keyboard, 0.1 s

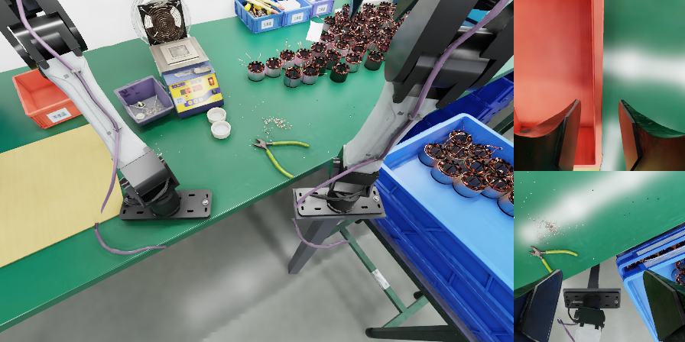R 239 234 534, -3 88 47, 100 2 3, 87. L -542 483 626, -22 93 30, 79 -1 61, 40. Camera 544, 2 84 54, 100 -2 0

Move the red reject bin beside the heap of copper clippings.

L> f3 s1 x1
